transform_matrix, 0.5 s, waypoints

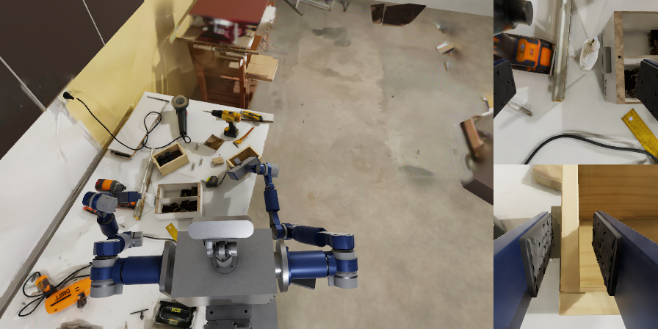R 601 -20 84, 52 39 -76, 61 -79 0, 27. L 370 457 220, 45 -4 -89, 1 -100 5, 86. Camera -175 -45 1332, 54 -3 -84, -4 -100 1
right matrix: 0.605 0.607 0.516 0.601 0.464 -0.795 0.391 -0.020 0.647 0.003 -0.762 0.084; gripper: 0.027
left matrix: 0.893 0.010 0.450 0.370 0.030 -0.999 -0.038 0.457 0.449 0.047 -0.892 0.220; gripper: 0.086

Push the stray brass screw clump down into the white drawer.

right matrix: 0.605 0.604 0.519 0.593 0.462 -0.797 0.389 -0.031 0.649 0.005 -0.761 0.137; gripper: 0.076
